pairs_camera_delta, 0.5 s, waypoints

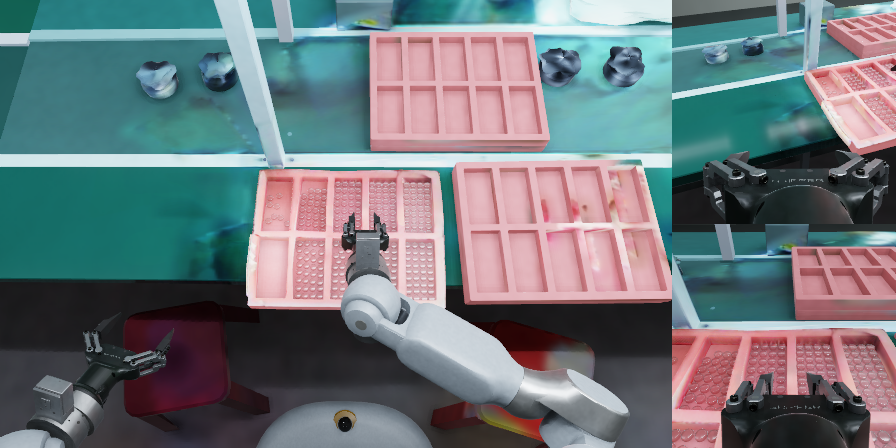R 60 -19 1026, 3 -52 86, 100 1 -3, 40. L -340 174 868, 22 -50 83, 96 26 -10, 102. Camera 1016, -3 -36 -93

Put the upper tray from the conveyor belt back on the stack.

R: position x=+17 y=-40 z=+13 rotation rx=-0.2 ry=+0.1 rz=-0.3 grip=-1
